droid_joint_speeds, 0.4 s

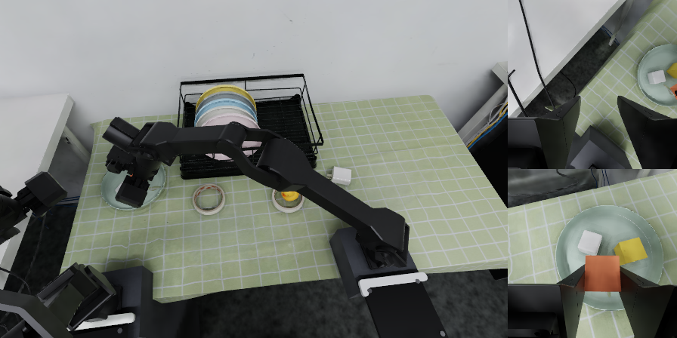R joints 59 152 126 -32 -6 -9, 305 252 67, 18 51 -84, 94 -34 -1, 28. L joints 36 57 45 -59 -1 -2, 164 420 189, 26 22 -94, 62 -79 -1, 44. Camera -125 2 711, 54 -9 -84, -17 -98 -1

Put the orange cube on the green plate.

[0.00, 0.01, -0.11, 0.13, -0.02, -0.02, 1.00, 0.00, 0.00, 0.00, 0.00, 0.00, 0.00, 0.48]
